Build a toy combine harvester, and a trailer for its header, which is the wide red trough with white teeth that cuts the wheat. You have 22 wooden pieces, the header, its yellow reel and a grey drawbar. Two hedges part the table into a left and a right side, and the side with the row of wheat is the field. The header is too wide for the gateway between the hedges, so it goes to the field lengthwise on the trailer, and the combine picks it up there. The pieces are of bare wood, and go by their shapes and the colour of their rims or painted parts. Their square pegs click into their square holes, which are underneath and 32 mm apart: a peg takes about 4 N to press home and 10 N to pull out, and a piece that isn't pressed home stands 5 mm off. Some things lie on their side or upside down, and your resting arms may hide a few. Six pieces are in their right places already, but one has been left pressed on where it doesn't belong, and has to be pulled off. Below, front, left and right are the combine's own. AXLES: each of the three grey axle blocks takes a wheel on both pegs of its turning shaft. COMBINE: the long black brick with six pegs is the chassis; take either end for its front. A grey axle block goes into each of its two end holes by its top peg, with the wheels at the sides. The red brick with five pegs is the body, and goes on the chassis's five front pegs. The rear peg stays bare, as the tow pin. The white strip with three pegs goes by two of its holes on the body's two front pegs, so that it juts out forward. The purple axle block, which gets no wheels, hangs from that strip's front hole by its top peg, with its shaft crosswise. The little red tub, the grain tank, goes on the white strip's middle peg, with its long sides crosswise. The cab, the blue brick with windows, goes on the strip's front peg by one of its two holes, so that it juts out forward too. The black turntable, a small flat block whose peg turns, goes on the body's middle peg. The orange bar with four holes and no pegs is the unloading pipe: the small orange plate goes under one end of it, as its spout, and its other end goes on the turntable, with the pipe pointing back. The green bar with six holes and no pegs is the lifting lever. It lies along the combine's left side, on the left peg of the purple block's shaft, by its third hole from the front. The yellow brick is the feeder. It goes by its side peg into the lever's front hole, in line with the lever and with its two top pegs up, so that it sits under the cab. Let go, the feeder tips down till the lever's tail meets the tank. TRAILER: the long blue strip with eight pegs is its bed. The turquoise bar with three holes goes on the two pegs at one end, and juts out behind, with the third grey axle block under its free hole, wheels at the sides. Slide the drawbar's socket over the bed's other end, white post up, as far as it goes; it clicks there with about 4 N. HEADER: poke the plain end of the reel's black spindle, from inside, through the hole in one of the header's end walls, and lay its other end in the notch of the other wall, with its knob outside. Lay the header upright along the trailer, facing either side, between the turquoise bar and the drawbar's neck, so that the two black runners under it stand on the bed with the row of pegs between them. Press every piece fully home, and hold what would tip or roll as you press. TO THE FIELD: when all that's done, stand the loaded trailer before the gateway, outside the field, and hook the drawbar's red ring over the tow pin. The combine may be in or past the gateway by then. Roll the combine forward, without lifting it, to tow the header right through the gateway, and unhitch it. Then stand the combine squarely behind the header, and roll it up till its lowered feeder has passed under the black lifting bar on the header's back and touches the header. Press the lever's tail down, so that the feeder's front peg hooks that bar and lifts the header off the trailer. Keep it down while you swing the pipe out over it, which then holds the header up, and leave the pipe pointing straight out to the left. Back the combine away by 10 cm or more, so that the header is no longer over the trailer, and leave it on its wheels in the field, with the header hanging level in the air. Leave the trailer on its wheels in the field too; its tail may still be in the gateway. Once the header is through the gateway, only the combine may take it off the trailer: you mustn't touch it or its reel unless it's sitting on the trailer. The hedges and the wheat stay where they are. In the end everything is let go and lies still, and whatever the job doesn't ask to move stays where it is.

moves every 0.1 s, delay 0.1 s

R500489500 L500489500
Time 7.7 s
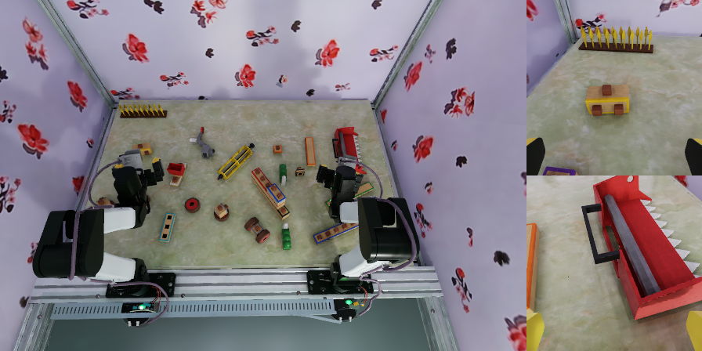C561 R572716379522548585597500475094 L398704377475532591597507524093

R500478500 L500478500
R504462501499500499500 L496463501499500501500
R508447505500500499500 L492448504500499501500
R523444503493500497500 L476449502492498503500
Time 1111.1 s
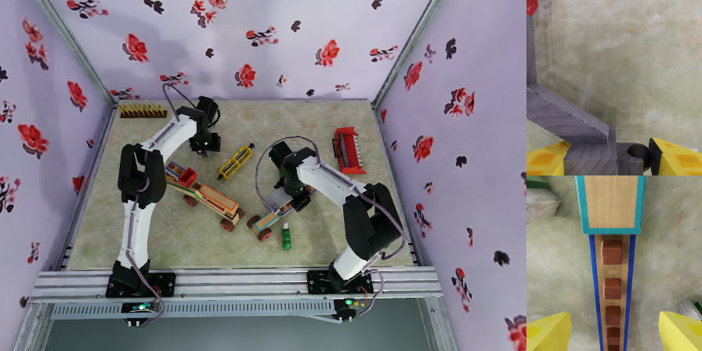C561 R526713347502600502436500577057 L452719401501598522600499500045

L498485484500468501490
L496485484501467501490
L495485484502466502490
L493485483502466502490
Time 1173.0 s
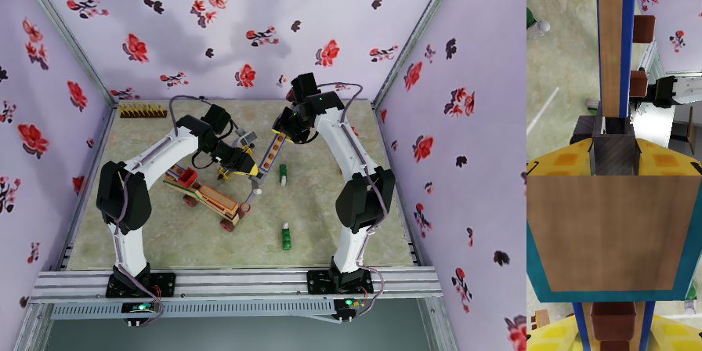C561 R516678389462587531583547470031 L495682355580552471537418457024

L499497499
L499496499
L499497499
L499495498
L499493497
L499493497
L499493498
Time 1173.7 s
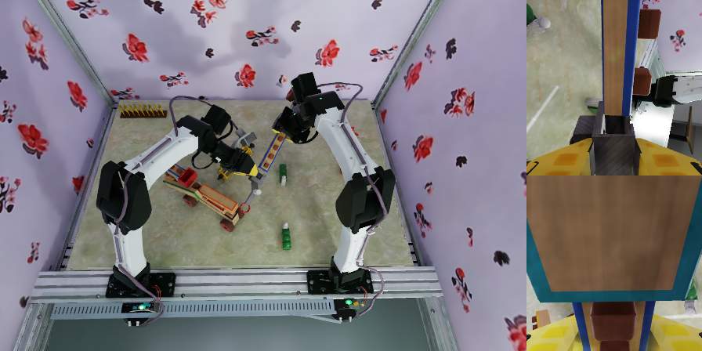C561 R516678389462587531583547470031 L495682354580552470538417458024

L499495499
L500496500
L500496500
L500496500
L500496500
L500496500
L500496499
L500496500
L500496499
L500496499
L500496500
L500496500
L500496500
L500496499
L500496500
L501497501
L502497502502500498490
L503497503503500497490
L504498504504499497490
L504497504504500497490
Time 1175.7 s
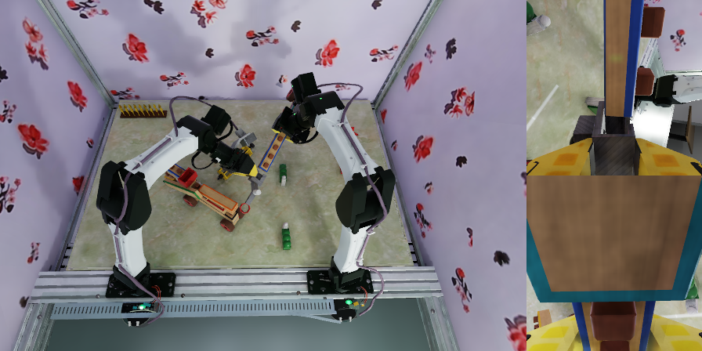C561 R516678389462587531583547469031 L495682354580552470538417458024

L503495504504499497490
L503493504504499497490
L503493503503499497490
L503492503503500497490
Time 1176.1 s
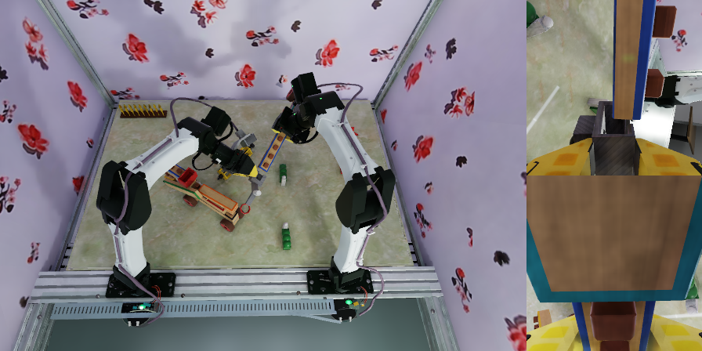C561 R516678389462587531583547469031 L495684354580552470538418458024

L503492503503499497490
L503491503503499497490
L503491502503499497490
L502491502502500498490
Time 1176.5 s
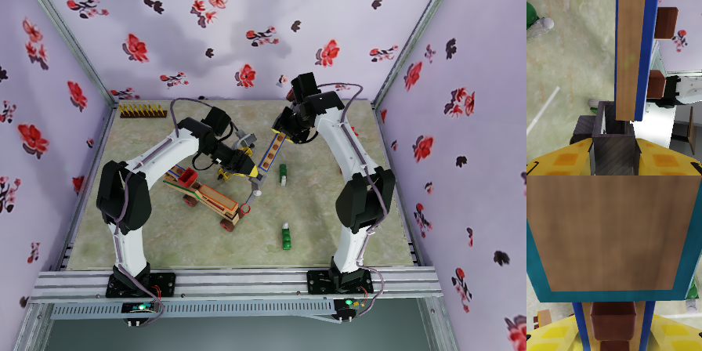C561 R516678389462587531583547469031 L495684355580552471537418457024

L502491502502500498490
L502491502502500498490
L502491502503500498490
L502491502502500498490
L503486503504499497490
L504481503505499495490
L504481503505499496490
L504482503505499496490
L503487503503500497490
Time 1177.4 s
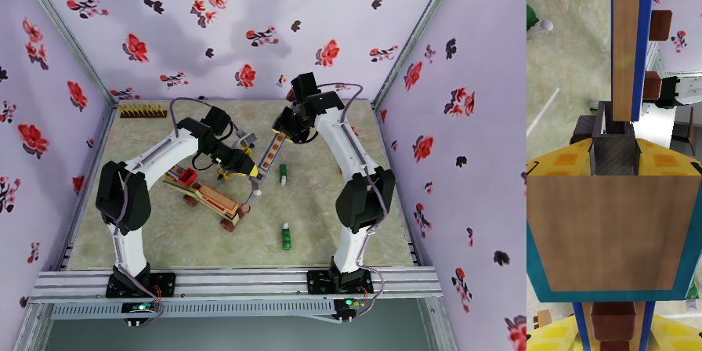C561 R516678389462587531583547469031 L495683355581551471537418457024

L503491502503500497490
L502494502502500498490
L502495502
L502494502
L502495502
L502494502
L502495502
L502495502
L502494502
L502494502
L502495502
L502495502
L502495502
L502494502
L502494501
L502495502
L503492502502500498490
L504489503503500497490
L504489503503500497490
L504489503503500497490
L503492503502500498490
L502495502
L502495502
L502495502
L502495502
L502495502
L502495501
L501496501
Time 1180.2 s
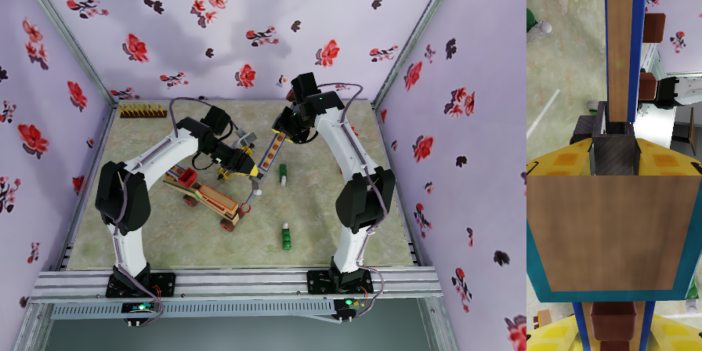C561 R516678389462587531583547469031 L496683355581551472536418456024

L501496500
L500496500
L500497500
L500497500
L500497500
L500497500
L500497500
L500497500
L500497500
L500497500
L500497500
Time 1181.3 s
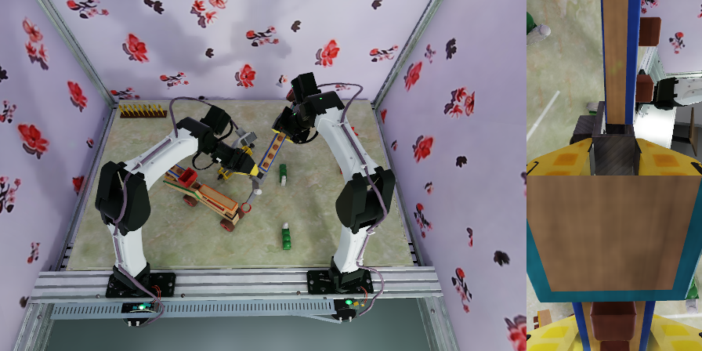C561 R516678389462587531583547469031 L496682355581551472536418456024

hold
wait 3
L501499500
hold
hold
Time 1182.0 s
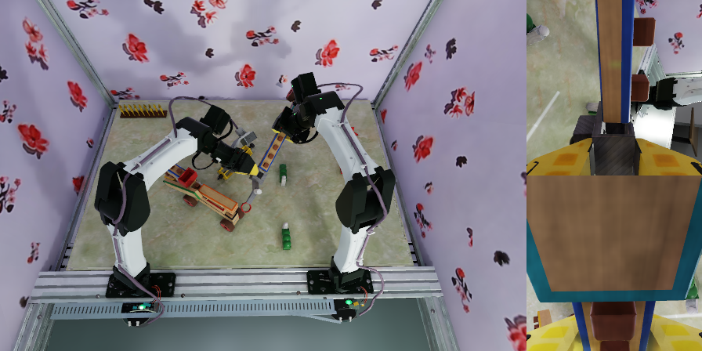C561 R516678389462587531583547469031 L496682355582551472536418456024

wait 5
L500499499
L501498499
hold
hold
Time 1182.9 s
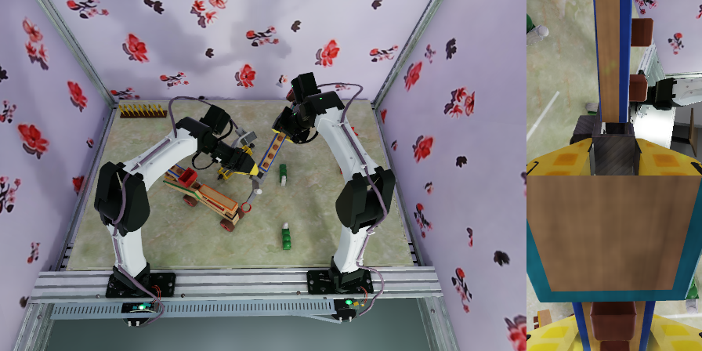C561 R516678389462587531583547469031 L496681355582551472536418456024

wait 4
L500500502
L501500504
L502500505
L501502505
L501504505
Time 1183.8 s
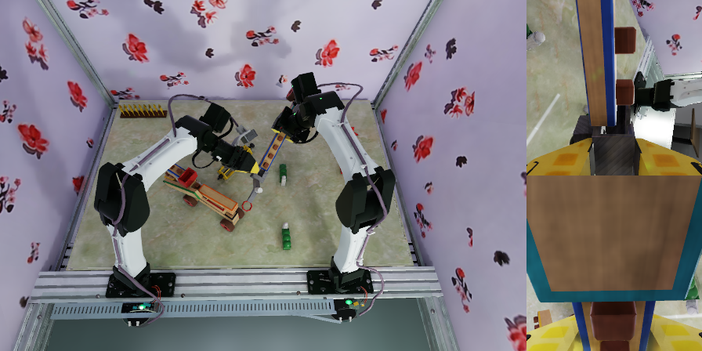C561 R515678390462587531583547470031 L496679355582550473535418454024

R500501498 L502505506
R500502497 L503507508
R500502496498500500490 L503508509
R501503495 L504510510498499501490
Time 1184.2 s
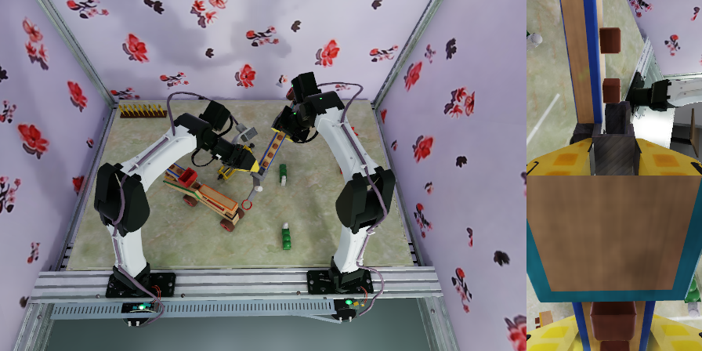C561 R515677390461586532583548470031 L496677356582550473535418454024

R501504493497500500490 L505511512497498501490
R500504493496500500490 L505512512500498500490
R500504492496499500490 L505512513502498498490
R499504492496499500490 L505512514504500498490
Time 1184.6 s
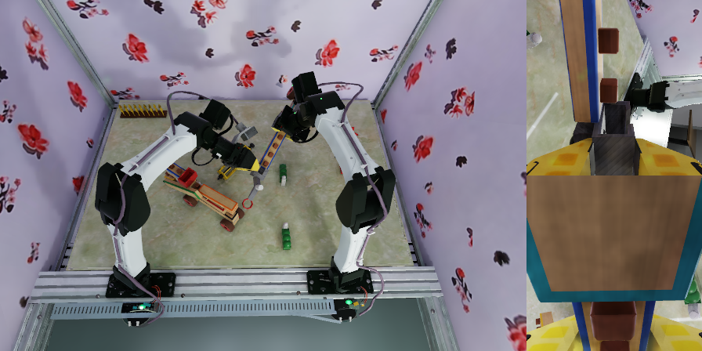C561 R516677391461586533582548470031 L497677356582550473536418456024

R499504491496499500490 L505511515505503498490
R499504491496499500490 L505511516503503500490
R499504491496499500490 L506510516501504501490
R498505490495499500490 L505511514502502499490
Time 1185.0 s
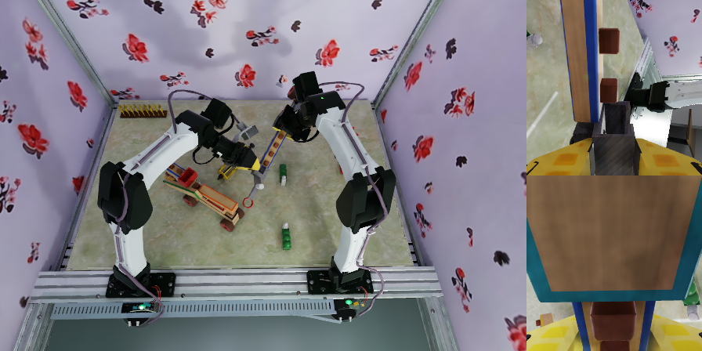C561 R516677391462586533582548470031 L497677357581551472537418457024

R495505488495498500490 L504511512504500498490
R495505489496498500490 L503511510504499498490
R496503491497499500490 L503512509503500498490
R495503491496499500490 L502511508
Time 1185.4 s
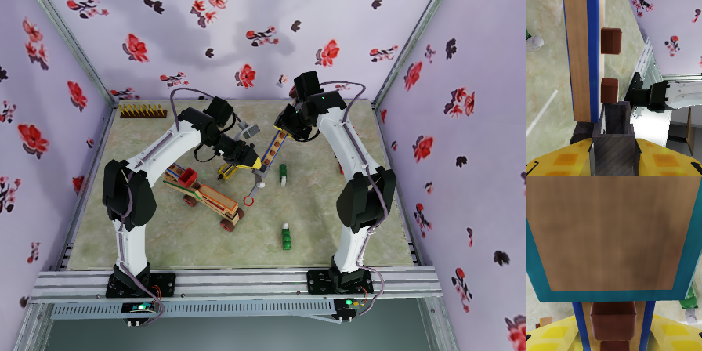C561 R517677392463586535582548470031 L498677358581551471537418457024

R495503490496498501490 L502511508
R495503490496498501490 L502511508
R495503490496498501490 L502511507
R495503490496498501490 L502511508
R495503490496498501490 L502511508
R495503490496498501490 L502511508
R495503490496498501490 L502511507
R495503491496499501490 L502511508
R495503491496499501490 L501511507
R495503491496499501490 L501510508
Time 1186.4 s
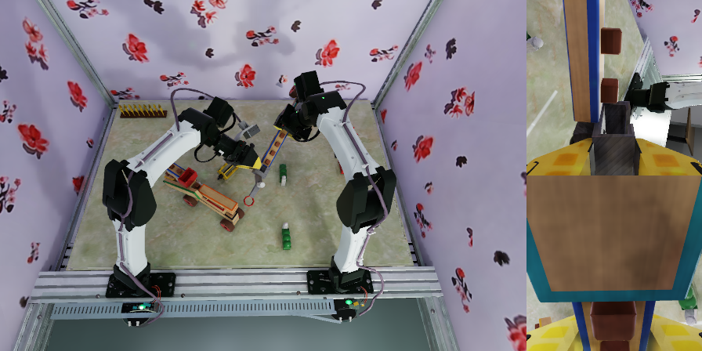C561 R517677392463586535582548470031 L498677358581551471536417457024

R495503491496499501490 L502510507
R495503492496499501490 L502510507
R495503492497499501490 L502510507
R495503492497499501490 L501510508
R495503492496499501490 L501510508
R495503491496499501490 L501510507
R495503491496499501490 L502510506
R495503492496499501490 L502510506
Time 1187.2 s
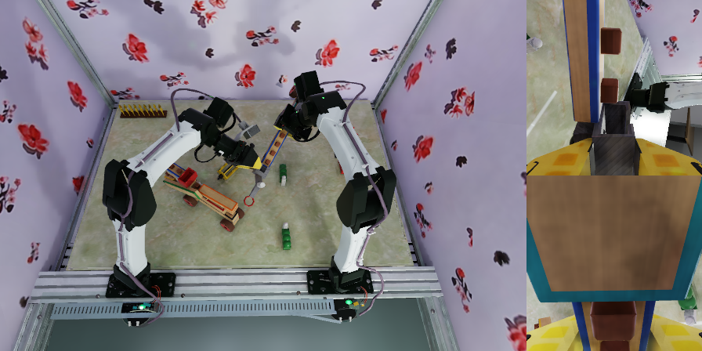C561 R517677392463586535583548470031 L498677358581550471536417457024

R495503492496499501490 L502510506
R495502492496499501490 L501509507
R495502492496499501490 L501509507
R495503492496499501490 L501509507
R495502492496499501490 L501509506
R495502492496499501490 L501509506
R495502492496499501490 L501509506
R495503492496499501490 L500509503
R495503492496499501490 L498508500
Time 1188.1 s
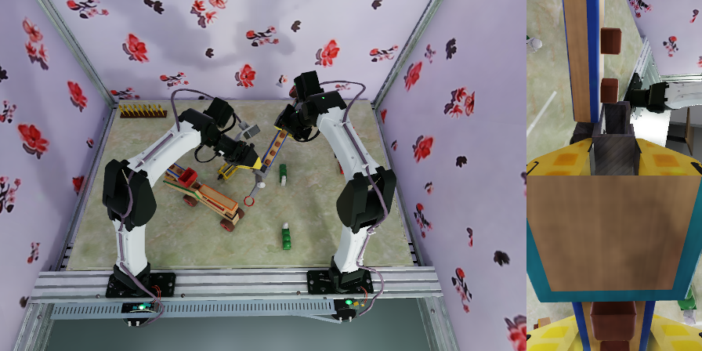C561 R517677392463586535583548470031 L498677358582550471535417457024

R495502492496499502490 L496507495501500500490
R495502493497499502490 L494503491
R497501495 L493500489
R499501496 L492498489
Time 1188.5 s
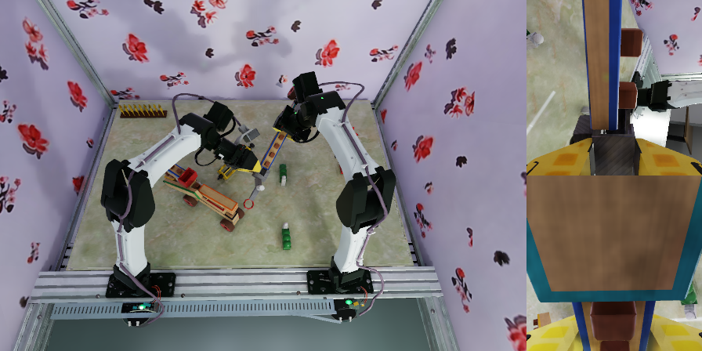C561 R516677390462587532583547470031 L498680356582549470534417457024

R501501499 L493499492
R502501500 L494503495
R504501502 L494506496500499503490
R504501502 L494509496501499503490
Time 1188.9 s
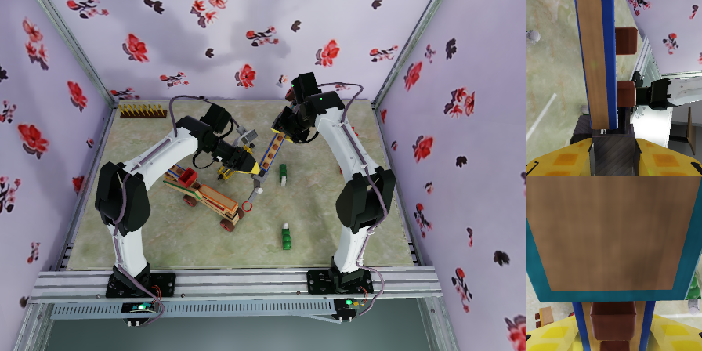C561 R515677389460587530583548471031 L497680355583549472533417455024

R504501502500503499490 L494507496501499503490
R505501504501503499490 L495504498500499504490
R505500505501503499490 L496502500500499504490
R505500505502503499490 L496502500500499504490
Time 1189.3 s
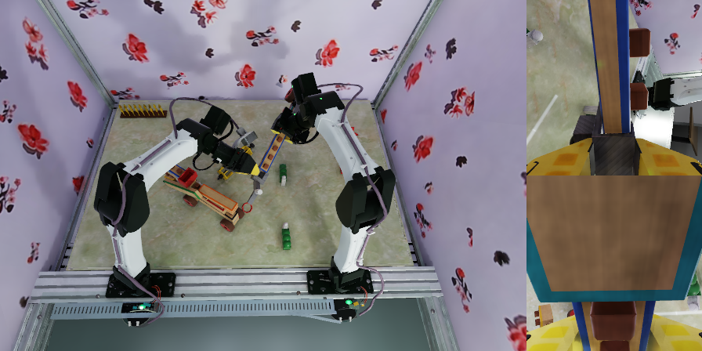C561 R515678388460587529583548471031 L497681355583549472533417454024

R505500505502503499490 L496502501500499504490
R505500505502503499490 L496502500500499504490
R505500505502503499490 L496502500500499504490
R505500505502503499490 L496502500500499504490
R505500505502503499490 L496502500500499504490
R504499506502503499490 L496502500499499504490
R504498506502503499490 L496501500499499503490
R504498505502502499490 L497501499499500503490
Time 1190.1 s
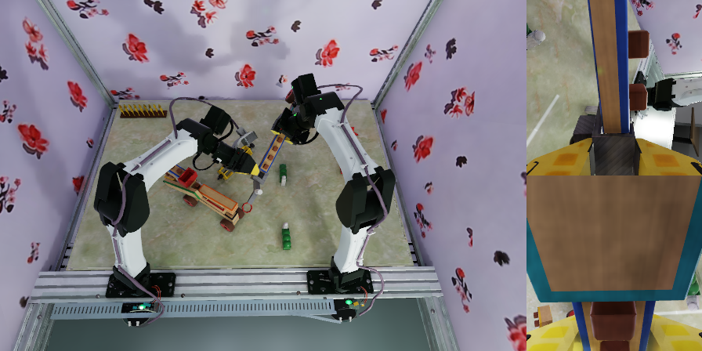C561 R515678388461587529582547469031 L497682355583549473534418454024

R503498505 L497501499499500503490
R503497505 L497501498499500503490
R503497505 L497501499
R503498505 L498501499
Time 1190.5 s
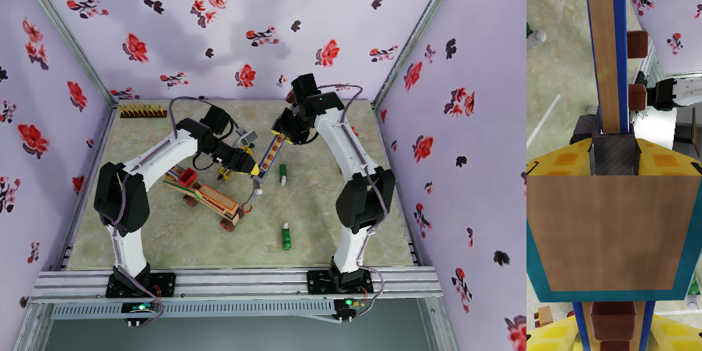C561 R515678388461587529582548469031 L497681355582550473534418454024

R503498505 L498501498
R503498505 L498502498
R503498505 L497502499
R503497505 L497501499498499503490
R503497505 L497500498497499504490
R503498505 L496500498496499505490
R503498505 L496499498495499506490
R503498505 L496500497495499505490
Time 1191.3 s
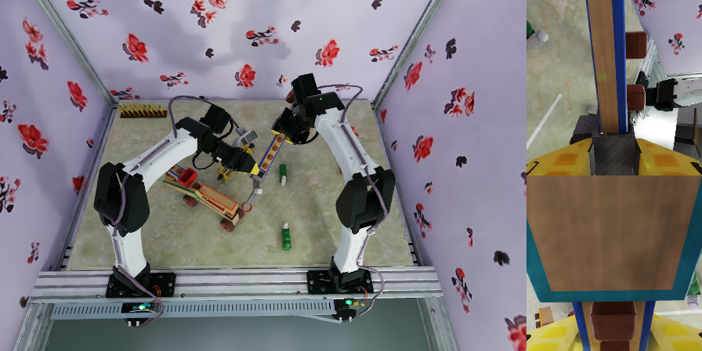C561 R515678388460587529582548468031 L496681355582551473535419453024

R503499505 L497502497495499504490
R503501505 L498504497495500503490
R504501505 L498504497495500503490
R503501505 L498504497495500503490
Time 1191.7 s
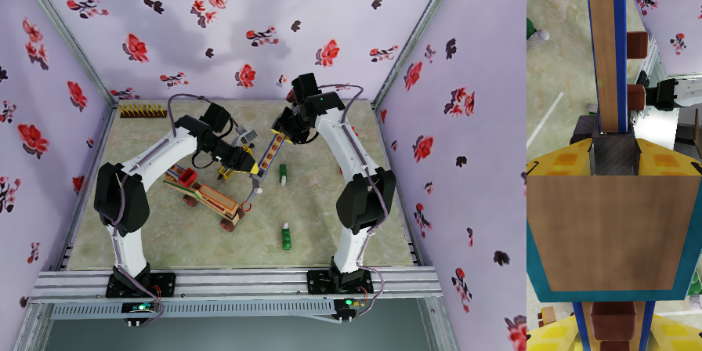C561 R515677388460587530581549468031 L496680355581552474537419454024

R503501505 L498504497495500502490
R504501505 L498504497495500502490
R504501505 L498504497495500502490
R504501505 L499504497495500502490
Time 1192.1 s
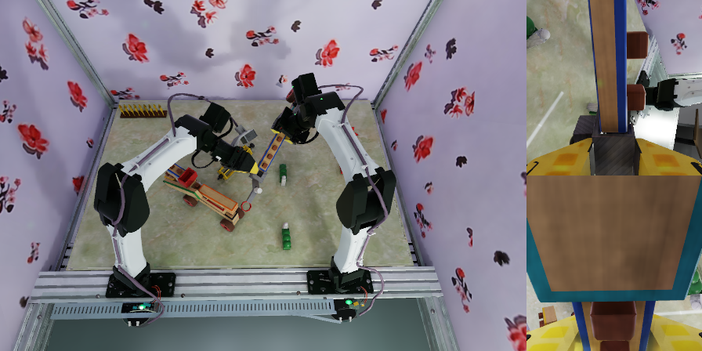C561 R515677388460587530581549468031 L496680355581553474537419454024

R504501505 L499505497495500502490
R504501505502500498490 L499505497496500502490
R504501505502500498490 L499505497496500502490
R504501505502500498490 L499505497496500502490
R504501505502500498490 L499505498496500502490
R504501505502500498490 L499505498496500502490
R504501505502500498490 L499504499496500502490
R503501504502500498490 L500504501496500502490
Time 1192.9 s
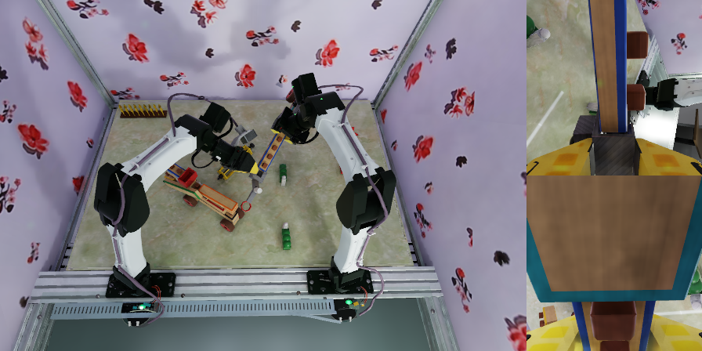C561 R515677388459586530581549468031 L496680355581553473538420454024

R502501504502499498490 L501503502496500501490
R502501503 L502503502496500501490
R502501502 L502502503497500500490
R501501502 L502501503
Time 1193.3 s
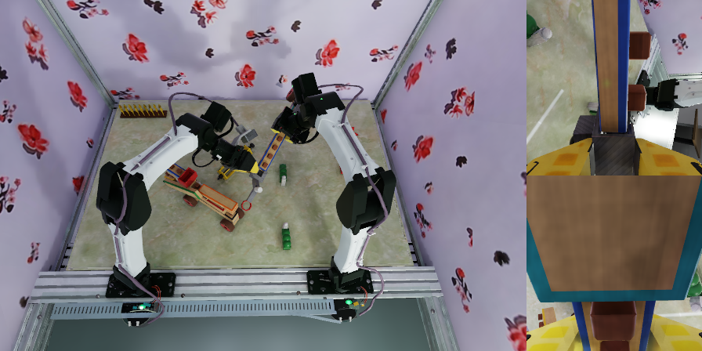C561 R515677389460586531582549469031 L496680356580554473539419455024

R501501501 L502501503
L502501502
L502500501
L502500501
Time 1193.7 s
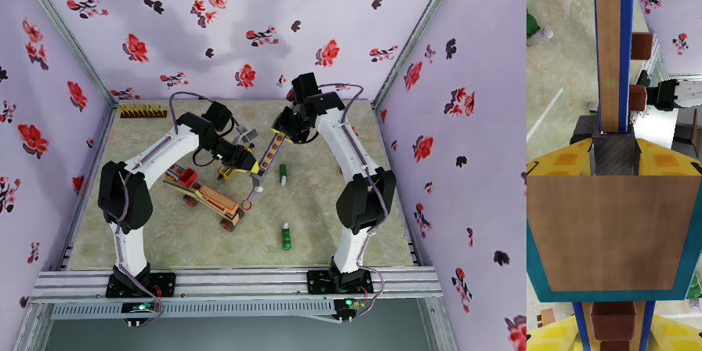C561 R515677389460586531582549469031 L496680356580554472539419456024

L502500501
L502500501
L502500501
L502500501
L502500501
hold
R500502499
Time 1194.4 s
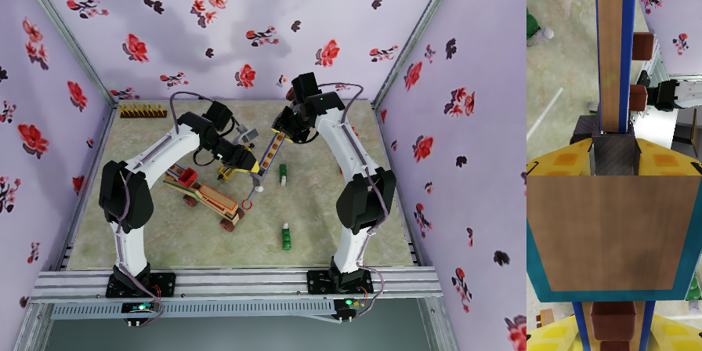C561 R515677390461586532582548470031 L496680357580554472539419456024

R500502499
R499502499
R499502499
R500502499
hold
R500502499
R499502499 L501499501
R499502499 L502498502
R499502499 L503498503501500499490
R499502499 L503497504
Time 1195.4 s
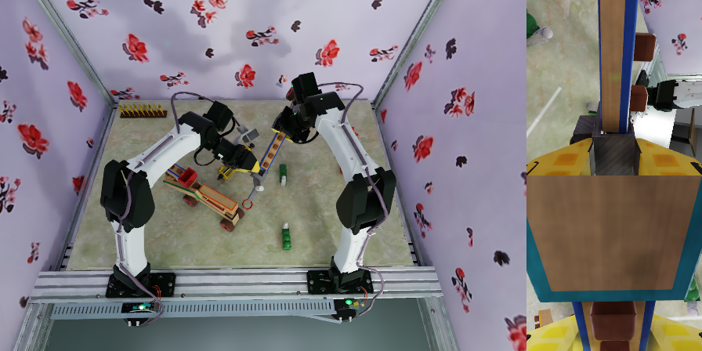C561 R515677390461586532583548471031 L497681357580553471539418457024

R499501498 L504497505502500498490
R499501498 L504496505503500497490
R499502498 L504496505503500497490
R499502498 L504496504503500497490
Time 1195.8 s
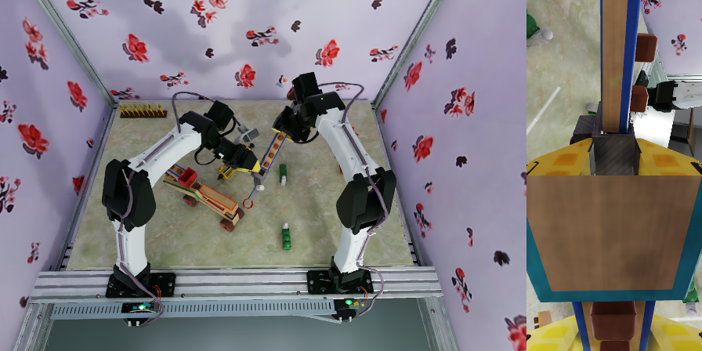C561 R516677390462586532583548471031 L497681357580553471539418458024

R499502498 L503496504503500497490
R499502498 L503496504503500497490
R499502498 L503496504504500497490
R499502498 L504496504504500497490
R499502498 L503496504504500497490
R500502498 L503496504504500497490
R500502498 L503496504504500497490
R499502498 L504496504504500497490
R499502498 L503496504504500497490
R499502498 L503496504504500497490
R499502498 L503497504503500498490
R499502498 L503497504503500498490
R499502498 L503497504503500498490
R499502498 L503498503506501496490
R499502498 L502500503509501495490
R499502498 L503501504508501495490
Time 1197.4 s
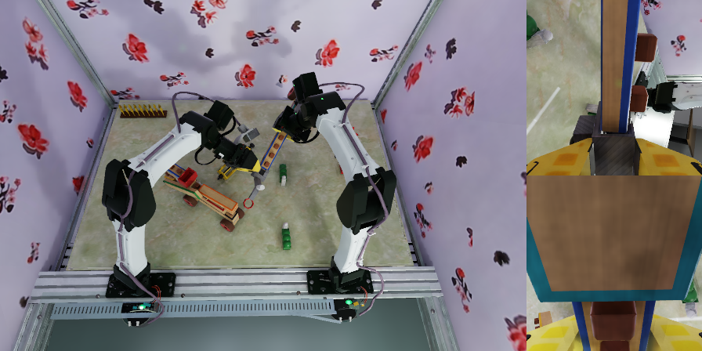C561 R516677390462586533583548470031 L497681357580552471539418458024

R497501498 L503501503507501496490
R496501497 L501499502507501498490
R495501497 L501498502508501498490
R495501497 L500498503507500498490
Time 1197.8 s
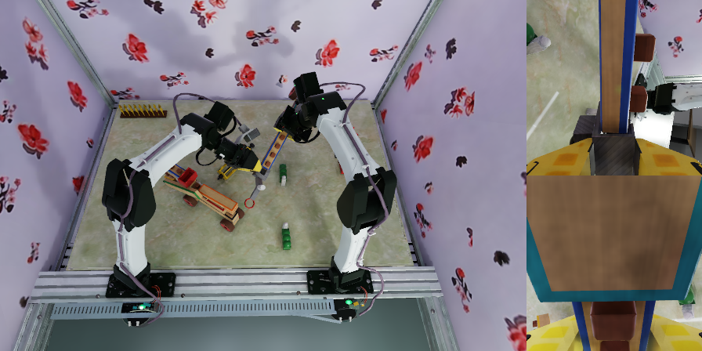C561 R517677391463587533583547470031 L498681358581551472536418457024

R495501497 L500497504507498498490
R495501497 L500497505506499499490
R494501496 L500496506504499500490
R494501496498499502490 L500495506505500500490
R494501496 L501495506506500500490
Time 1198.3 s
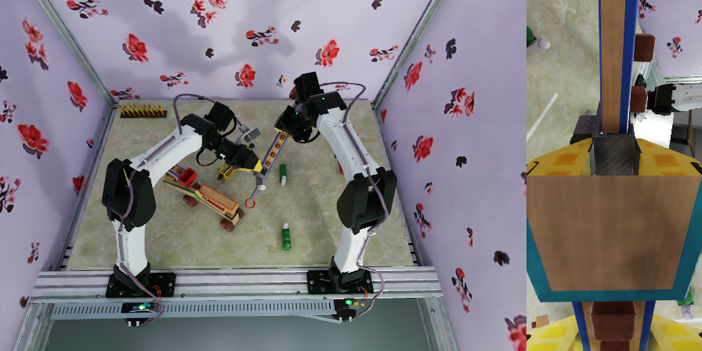C561 R517677391463587533583547470031 L499682358582550472535417456024

R495501496 L501495507506500500490
R495501497 L502496507506500499490
R495501497 L502496507507500499490
R495501497 L502496507507500499490
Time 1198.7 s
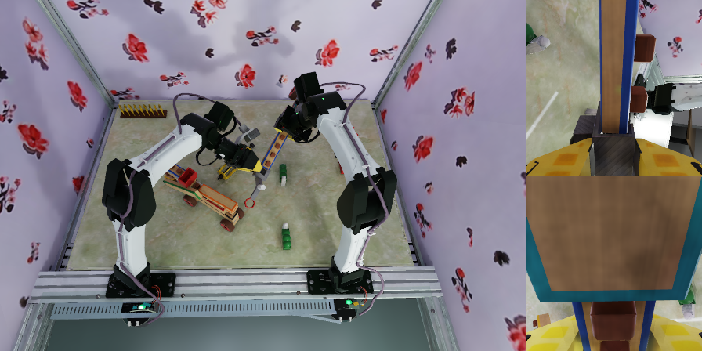C561 R517677391463587533583547470031 L498681358582550472536417457024

R495501497 L502496507507500499490
R495501497 L502496507507500499490
R495501497 L502496507507500499490
R496501497 L502496507507500499490
R496501498 L502496507507500499490
R495501498 L502496507506500499490
R495500498 L502496507506500499490
R496501498 L502496507506500499490
R496501498 L502497507506500499490
R496502497 L502497506506500499490
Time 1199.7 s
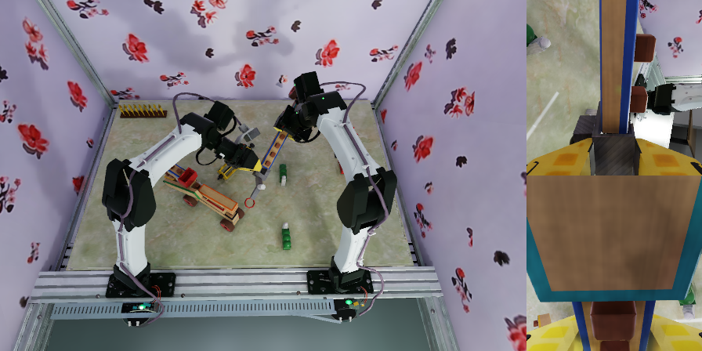C561 R517677391463586533583547470031 L498681358581551472536418457024

R496502497 L502497506506500499490
R496502497 L502497506506500499490
R496502497 L502497506506500499490
R496502497 L502497506506500499490
R496502497 L502497506506500499490
R496502497 L502497506506500499490
R496502497 L502497506506500499490
R496502497 L501498506506503500490
R496502497 L501498505505506501490
R496502497 L502499504504509502490
R496504496 L503500502503510502490
R495504494497499500490 L504501499502509501490
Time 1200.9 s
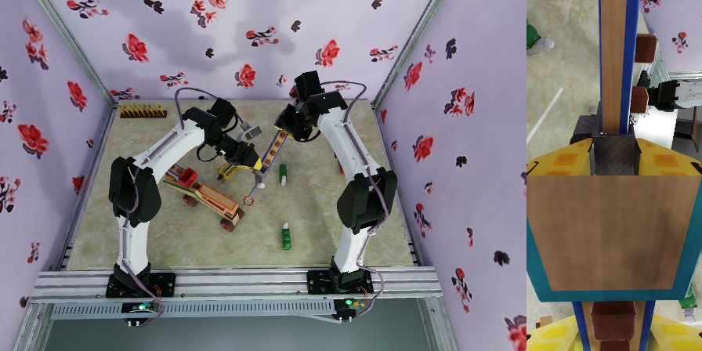C561 R518676392463586535582548470031 L498681360578554468537419454024

R495504493496499501490 L505502497501507500490
R494505492496499501490 L506503496501504499490
R494505492496499501490 L507505495500503499490
R495505492496499501490 L508504496
